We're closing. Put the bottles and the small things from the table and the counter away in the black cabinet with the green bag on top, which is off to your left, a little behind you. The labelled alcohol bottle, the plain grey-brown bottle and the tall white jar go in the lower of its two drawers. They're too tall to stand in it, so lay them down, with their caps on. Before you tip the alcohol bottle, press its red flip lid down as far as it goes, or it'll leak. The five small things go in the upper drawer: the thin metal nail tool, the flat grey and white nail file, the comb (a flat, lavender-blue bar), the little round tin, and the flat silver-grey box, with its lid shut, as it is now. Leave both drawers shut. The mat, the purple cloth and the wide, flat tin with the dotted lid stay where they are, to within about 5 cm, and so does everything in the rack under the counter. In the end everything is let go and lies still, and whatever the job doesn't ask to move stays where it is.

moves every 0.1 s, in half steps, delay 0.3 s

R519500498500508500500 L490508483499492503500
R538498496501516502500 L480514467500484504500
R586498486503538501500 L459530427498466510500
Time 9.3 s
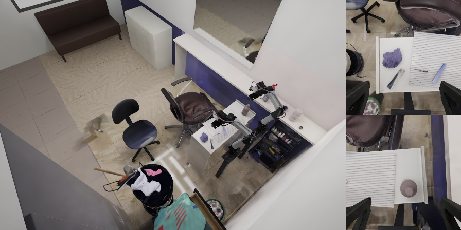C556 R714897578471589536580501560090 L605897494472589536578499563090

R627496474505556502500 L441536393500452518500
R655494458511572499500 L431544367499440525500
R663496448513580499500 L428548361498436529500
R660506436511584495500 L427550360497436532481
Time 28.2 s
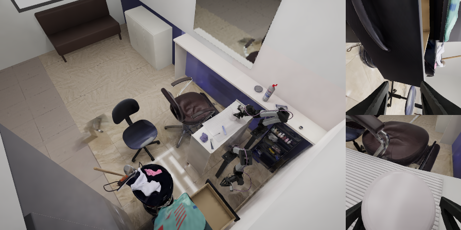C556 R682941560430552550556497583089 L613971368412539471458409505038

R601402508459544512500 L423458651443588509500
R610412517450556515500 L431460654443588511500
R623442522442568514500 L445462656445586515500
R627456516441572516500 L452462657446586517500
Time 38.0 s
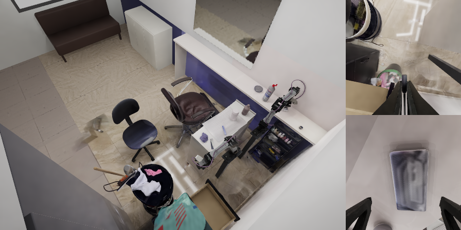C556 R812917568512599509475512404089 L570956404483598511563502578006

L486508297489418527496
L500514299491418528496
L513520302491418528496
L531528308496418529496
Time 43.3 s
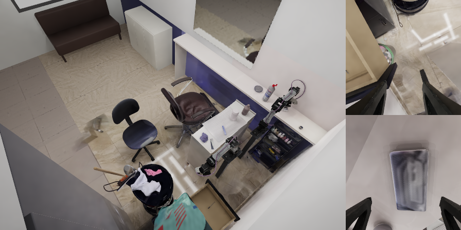C556 R812917568512599509475512404089 L575957392484598488488510599046

L583488671497548484500
L589492666498548486500
L600498661498550492500
L604502655499550494500
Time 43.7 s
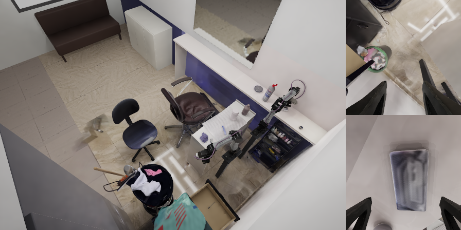C556 R812917568512599509475512404089 L580954422488599490518512598046

L612508649502552499500
L610510645505552502500
L614514639511554506500
L613514637516554510500
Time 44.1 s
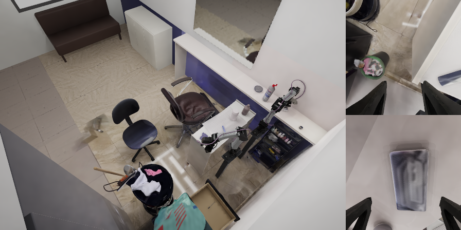C556 R812917568512599509475512404089 L594954454487599495553512584046

L615514632523556511500
L616512633529556511500
L621508626537554507500
L627504624539554504500
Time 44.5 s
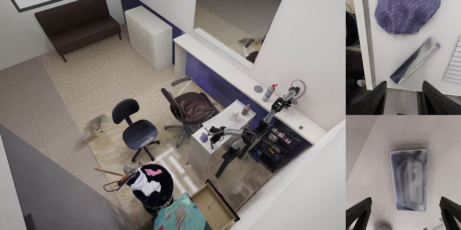C556 R812917568512599509475512404089 L613956478482598506580511560046

L635498609542552500500
L638492601542550496500
L613490571535538495500
L584490551530526493500
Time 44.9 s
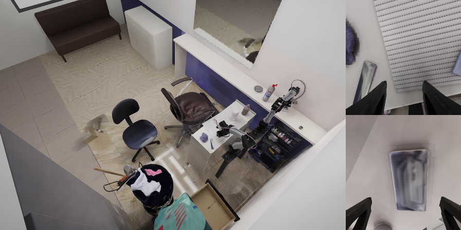C556 R812917568512599509475512404089 L631957496483595525594508532046

L543494526519510493500
L519496511511502495500
L508498503507500497500
L505500497
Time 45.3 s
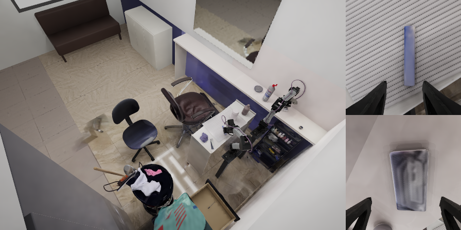C556 R812917568512599509475512404089 L648957507493590542599503510046

L505502496
L506502495
L504502494
L503502496
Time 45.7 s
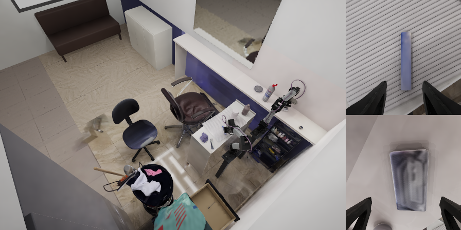C556 R812917568512599509475512404089 L649956509494589545599502510046

hold
hold
hold
hold
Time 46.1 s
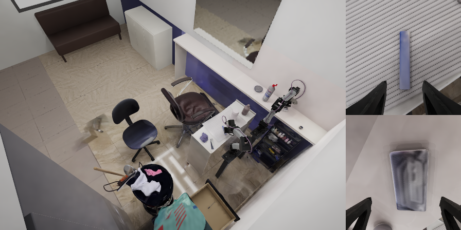C556 R812917568512599509475512404089 L650956508495589546600501510046

hold
R497508499497498504500 L500508504
R495518498493496508500 L498516510
R490542498487492515500 L498536523
R488560499484490518500 L496552533
R488570497486490518500 L495558540
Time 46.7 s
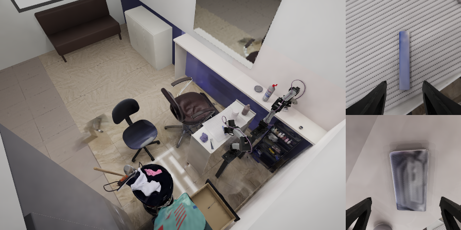C556 R812917568512599509475512404089 L650957508495588547600500510046

R488568499490490511500 L493552547
R495554503497492504500 L493538547507502501500
R502542508502494499500 L495528542510502502500
R505526511503496496500 L497516530510502502500
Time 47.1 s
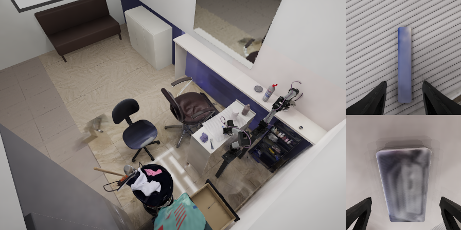C556 R810926567502600501476502403089 L650966511495590543600500510046

R506514513505496496500 L497510521507502501500
R505506511503496496500 L497506512
R502502508 L499506507
R501502506 L500506504
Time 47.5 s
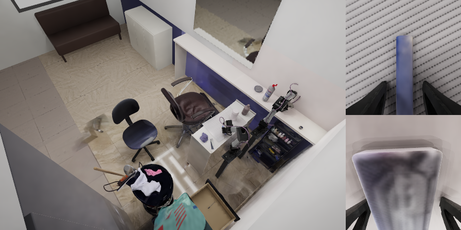C556 R810934567501600500478500403089 L649970516495589546600500510046

R501502506 L498508501
R502502508 L499508498
R501502506 L500506500
R500502504 L499506498
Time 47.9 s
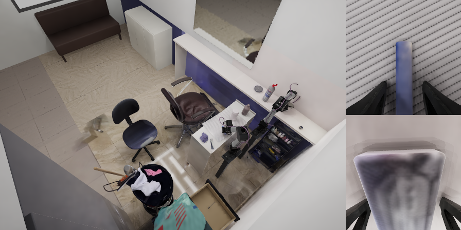C556 R810934567501600500478500403089 L649970517496588547600500509046

R499502503
hold
R499502503502500499460 L500502500498500501460
R499502503503500501460 L500502500498500501460
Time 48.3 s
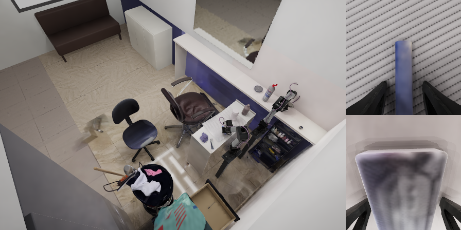C556 R810934567501600500479500402089 L649971517496588547600500509046

R499502503503500501460 L501504497497500499475
R499502503503500501460 L501502497497500499481
R499502503503500501460 L501502497497500499481
R499502503503500501460 L503502496497500499481
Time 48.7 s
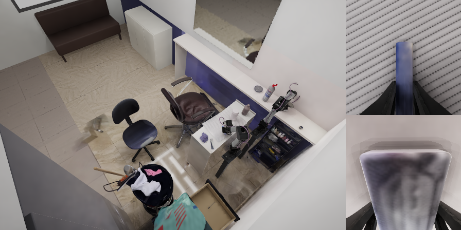C556 R810934567501600500480500402066 L649971518495588547600501509020

L503502496
L501502497
L501502497
hold
L501502497
L501502497
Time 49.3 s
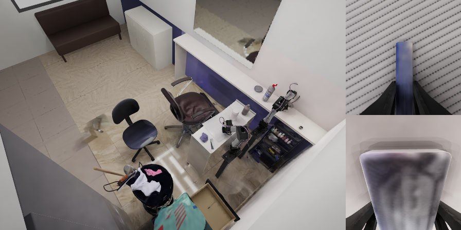C556 R810934567501600500480500402066 L649971518495588547600501509021

L501502497
L501502497
R499490503 L501490497
R499478503 L501478497
R477448498503498501490 L484444490496494502490
R459420493506496499490 L467414482496488502490
R406408483509488500490 L421402464492470506490
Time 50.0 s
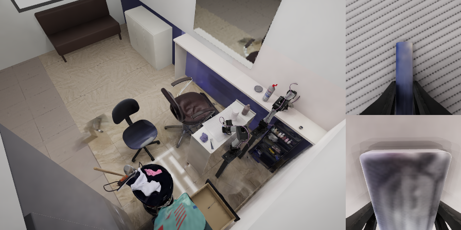C556 R810934567501600500480500402066 L649971518495589546600501509021

R358404472513482500490 L385412439485458509490
R319418468514470502490 L363448401471446509490
R304442468514462507490 L359470379465442510490
R305466479514454511490 L364480365463440506490
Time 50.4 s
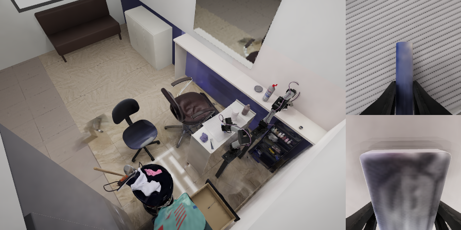C556 R801925568504600504487504401066 L639957516489589545598501522021

R310480486513450514490 L368478361467442505490
R312480491513442514490 L376476355469442504490
R316478494514438516490 L386480348470442501490
R319472490509434515490 L399482342471444496490
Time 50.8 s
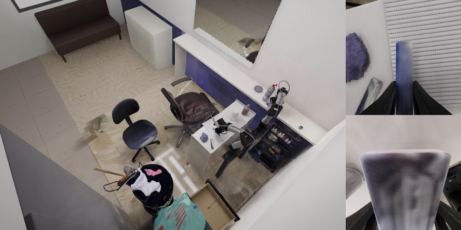C556 R769918566500599512517512402066 L615953498476594524584508554021

R321470487508434516490 L406482338475444494490
R325466481504436514490 L414480337479446492490
R327458480504438514490 L423480335483448492490
R328456473501442511490 L428480333488450493490
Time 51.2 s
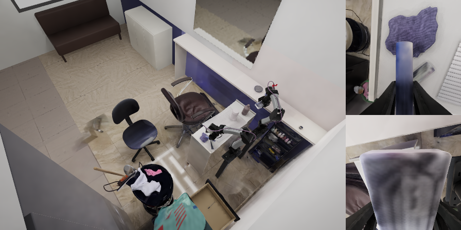C556 R741917566490598515553518417066 L598951477474596505563514576021

R330462463498444510490 L433482330490450494490
R335472450498448505490 L440486329494454496490
R339478443499452503490 L445488331496456497490
R343492434499454498490 L451492331500460500490
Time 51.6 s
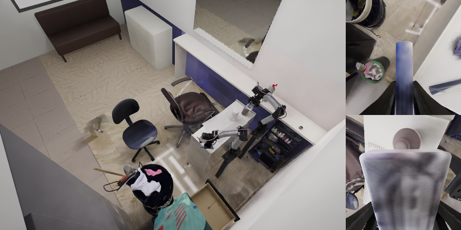C556 R711914561481598507583520447066 L584949450480598491535516592021

R346502431501458497490 L454494332502462504490
R358526428503464492490 L461502333504464509490
R365540429506466490490 L466506333505466511490
R380566437510474489490 L472510332505468515490
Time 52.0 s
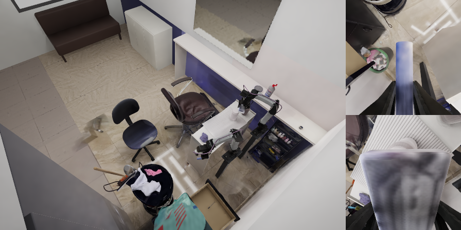C556 R680914548483598496597517482066 L573949417486598485505516599021

R387586447512478488490 L473512329504470518490
R406610465513486490490 L481516328501472522490
R415626480514490491490 L487520327499472522490
R437638497512496497490 L500526330499472522490
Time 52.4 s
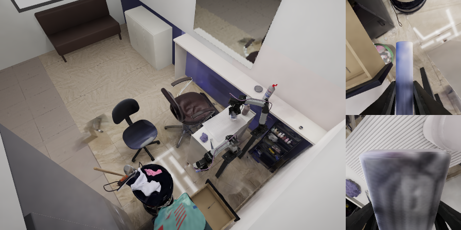C556 R661925535491599494600509503066 L570952392486598485485512598021

R454648506511500499490 L508528328498472523490
R472632511510504502490 L522532331496474524490
R474608515510504506490 L532536333494474525490
R474570515507504510490 L543542338494474525490
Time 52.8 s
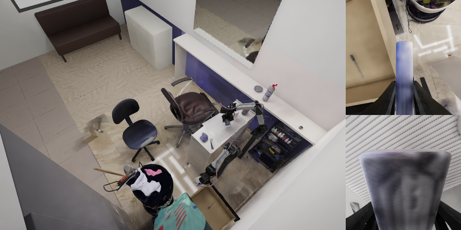C556 R650952529501600497599499513066 L571960360479597484463508593021

R476546514507504510490 L551544341491474524490
R481526511505504506490 L562550349491474524490
R489516510504504505490 L569554355489474523490
R495508509503504501490 L561566381490478520490
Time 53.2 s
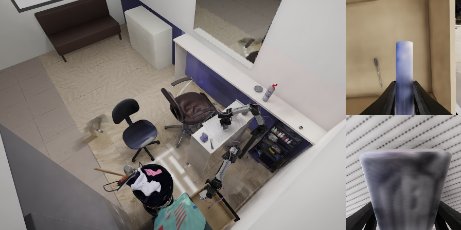C556 R649967529501600498599499513066 L578968337474594480449504586021

R500504509504504498490 L552576403489482519490
R502500508504504498490 L523576441491490513490
R503498507503504496490 L502572462492496511490
R503498507503504496490 L484550475491500509490
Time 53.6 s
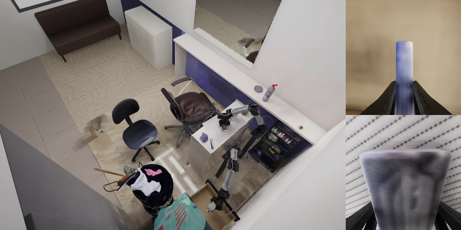C556 R647970529497600499599503513066 L592980316470592474436501577021

R503498507503504496490 L480532476489500510490
R503498507503504496490 L480510476488500508490
R503496505 L483500477490500507490
R503494505 L486500484494500505490
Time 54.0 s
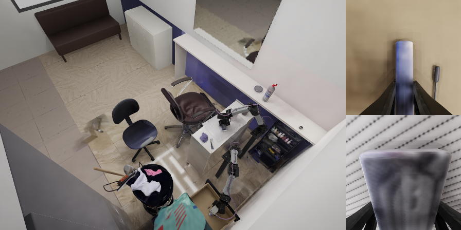C556 R647971530497600499599503512066 L596996312469591474434499575021

R499494503 L488498488494500505490
R497494504 L489498492495500504490
R496496502 L490498494
L491498495
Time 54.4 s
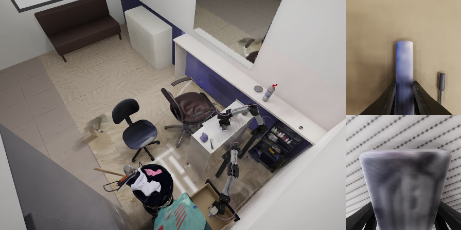C556 R647971530499600500599501511066 L596996311468590471434500575021

L491500495
L492500497
L495500498
L496502500
